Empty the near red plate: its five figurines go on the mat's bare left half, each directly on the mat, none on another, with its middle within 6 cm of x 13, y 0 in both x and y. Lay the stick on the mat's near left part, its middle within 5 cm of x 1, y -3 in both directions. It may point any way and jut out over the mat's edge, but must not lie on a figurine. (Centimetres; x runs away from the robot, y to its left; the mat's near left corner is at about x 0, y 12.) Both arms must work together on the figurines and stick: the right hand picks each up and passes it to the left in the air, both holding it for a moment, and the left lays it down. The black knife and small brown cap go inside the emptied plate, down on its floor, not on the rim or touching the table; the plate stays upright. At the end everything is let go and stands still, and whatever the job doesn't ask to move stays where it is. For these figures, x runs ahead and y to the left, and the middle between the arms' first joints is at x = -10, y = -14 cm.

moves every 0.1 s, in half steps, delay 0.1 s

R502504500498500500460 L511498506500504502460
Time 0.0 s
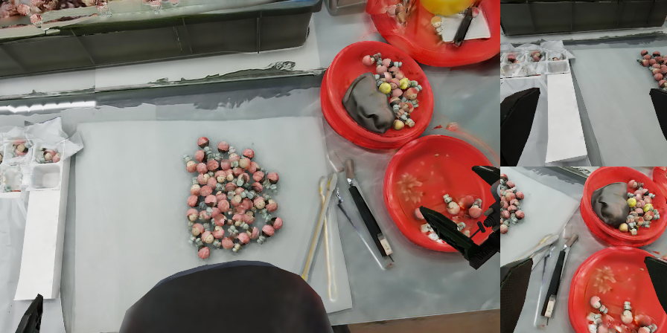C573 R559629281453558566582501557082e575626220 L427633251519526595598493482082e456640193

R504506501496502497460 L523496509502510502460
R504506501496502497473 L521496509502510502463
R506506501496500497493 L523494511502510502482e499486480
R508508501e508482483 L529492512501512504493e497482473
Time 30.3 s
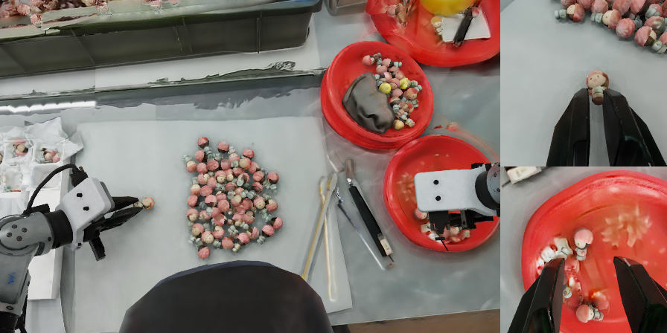C573 R569658281480598502501498600035e584596237 L457663284571559538548499412009e427624220

R509514489495500495500 L505506495
R509514489495502495500 L503506494
R511516489495502495500 L503506494
R511516489495502495500 L503506494
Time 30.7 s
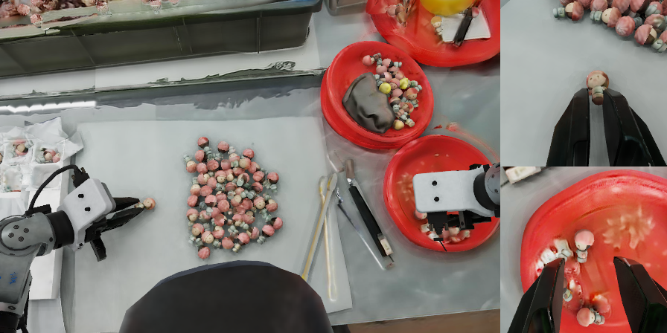C573 R568659281480598502501498600035e584596237 L457664284571559538548499412009e427624220

R513512490495502495500 L503504494
R511510489495500495500 L503504494
R511506491495500495500 L503502494
R509506489495502495500 L503502494
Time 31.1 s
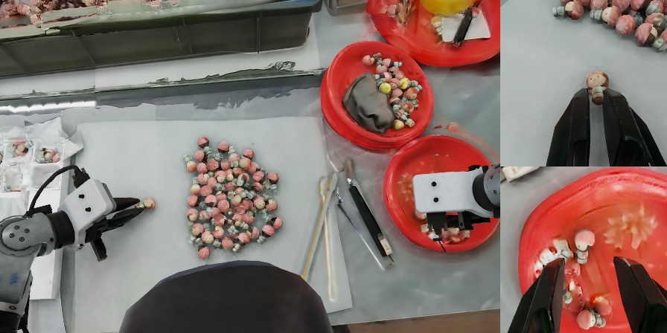C573 R569660281480598502501498600035e584597237 L457664284571559538548499412009e427624220

R509506489495502495500 L503502494
R509506489495502495500 L503502494
R511506491495502495500 L503502494
R511506491495502495500 L503502496
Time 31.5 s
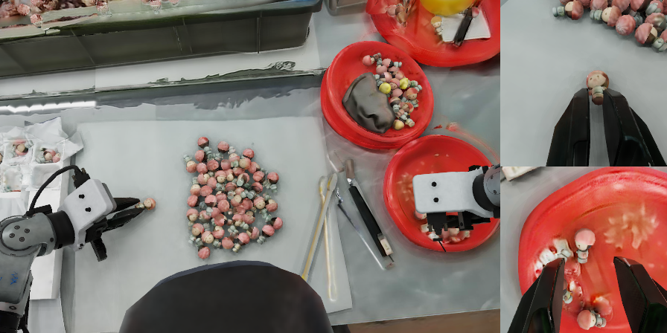C573 R569661281480598502501498600035e584597237 L457664284571559538548499412009e427624220

R509506489495502495500 L501502496
R509506489495502495500 L501502496
R509504489495502495500 L501502496
R511504489495502495500
R511504489495502495500
R511504491495502495500
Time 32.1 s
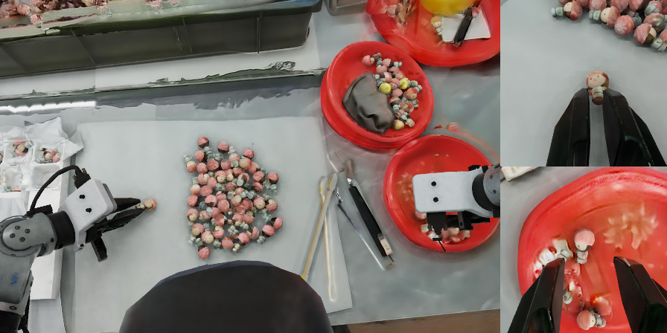C573 R569661281480598502501498600035e584597238 L457664284571559538547499412009e427624220

R509506489495502495500
R509506489495502495500
R509506489495502495500
R511506489495502495500
R511506489495502495500
R511506489495502495500
R509506489495500495500
R509506489495500495500
R509506489495502495500
R509506489495502495500
R509506489495502495500
R512510487495502495486
